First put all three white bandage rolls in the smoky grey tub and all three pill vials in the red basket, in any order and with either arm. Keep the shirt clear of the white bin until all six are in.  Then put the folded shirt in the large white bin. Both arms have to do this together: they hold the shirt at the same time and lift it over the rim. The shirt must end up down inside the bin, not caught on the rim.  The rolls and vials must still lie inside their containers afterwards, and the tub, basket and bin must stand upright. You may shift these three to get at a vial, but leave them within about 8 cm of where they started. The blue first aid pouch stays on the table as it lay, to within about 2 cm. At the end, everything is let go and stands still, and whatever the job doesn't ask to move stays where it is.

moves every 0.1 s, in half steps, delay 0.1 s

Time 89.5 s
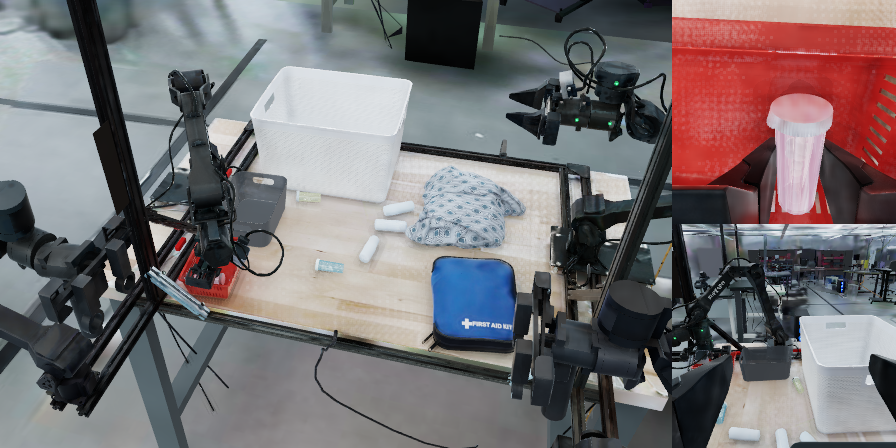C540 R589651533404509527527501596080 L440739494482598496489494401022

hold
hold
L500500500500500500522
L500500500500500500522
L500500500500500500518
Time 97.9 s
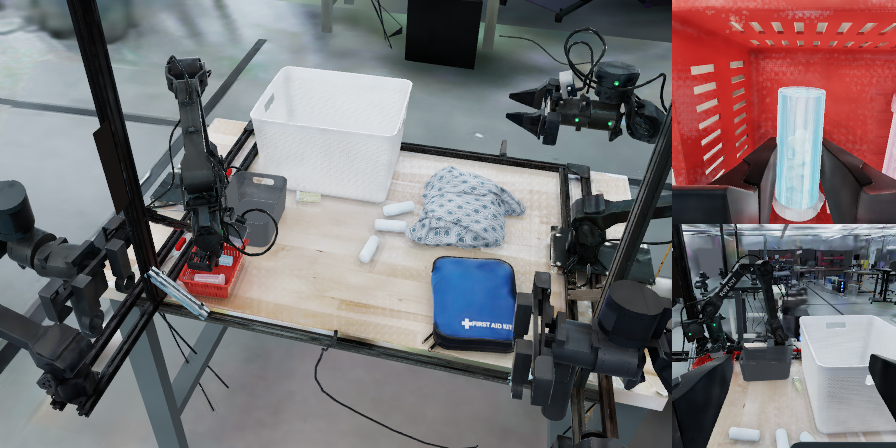C540 R589651533404509527527501596080 L442739509498600506486505401022

hold
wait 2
L500500500500500500523
L500500500500500500523
L500500500500500500520
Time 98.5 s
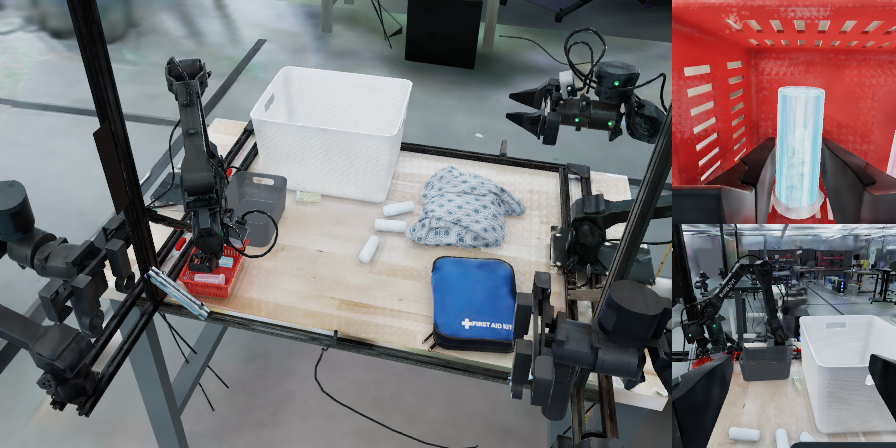C540 R589651533404509527527501596080 L442739509498600506486505401040

hold
hold
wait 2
L506480501500496500500
L512460500500492500500
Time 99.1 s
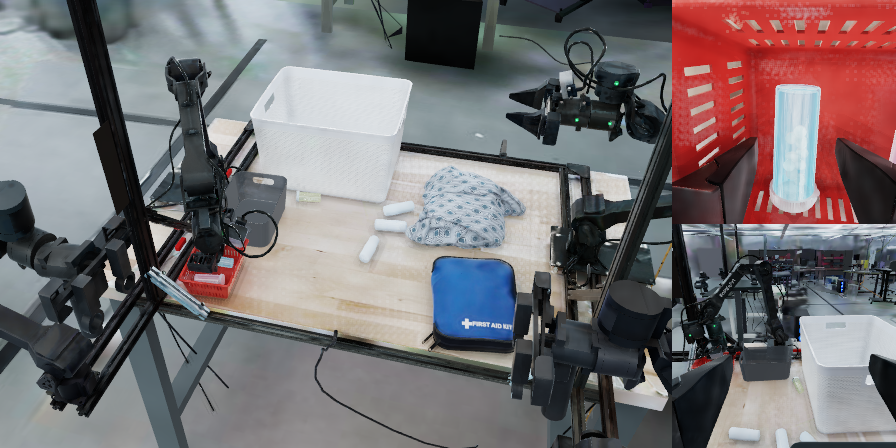C540 R589651533404509527527501596080 L442738509498600506486506401044

L529438502498478500500
L539428507498466498500
L545428508496460499500
L541434507496462499500
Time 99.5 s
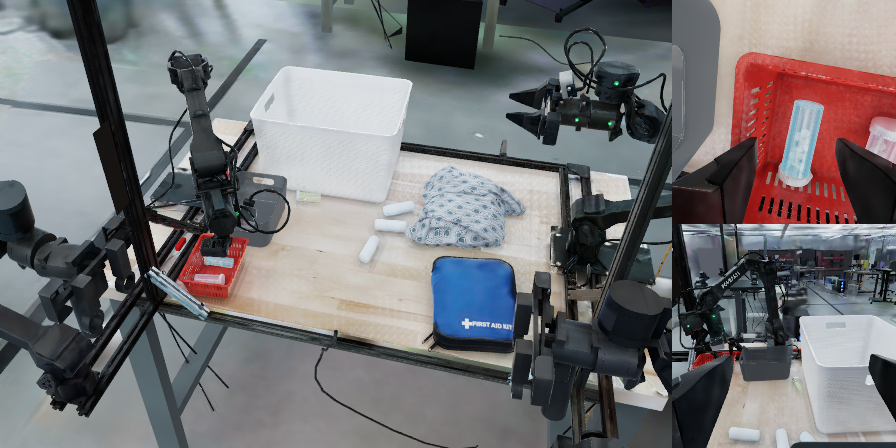C540 R589651533404509527527501596080 L449725510497600505507505400044

L525462505498478498500
L508488501500492500500
hold
hold
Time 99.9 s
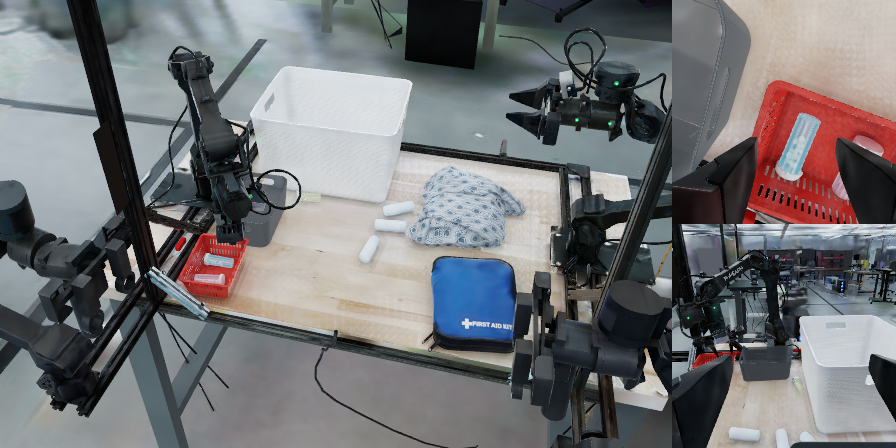C540 R589651533404509527527501596080 L452720511497600504517504402044

hold
hold
L509498495498496500500
L538498483498482498500
L579496469496466499500
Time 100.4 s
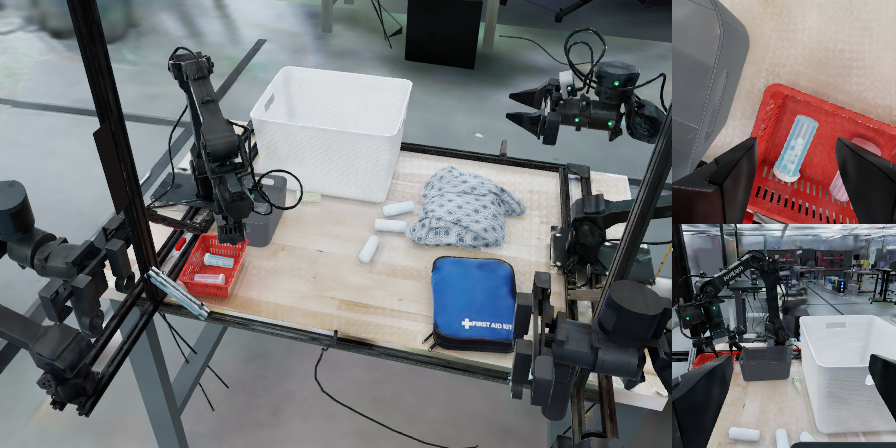C540 R589651533404509527527501596080 L453720510497600503520503402044

L621498466496450499500
L658504475494438497500
L683512494494430497500
L696520518494428497500
